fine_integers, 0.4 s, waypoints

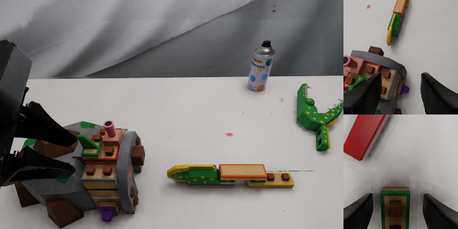R 341 -513 22, 1 0 -100, 19 -98 0, 55. L 215 142 233, 23 -60 -77, -97 -23 -11, 43. Camera 27 -15 471, 73 4 -68, 0 -100 -5
34095,-51302,2195,31261,3001,182,5489,21490,14201,23318,20666,-17017,8370,4307

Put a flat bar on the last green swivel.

33796,-51105,1475,31259,3089,49,4568,21488,14202,23319,20666,-17021,8368,4360
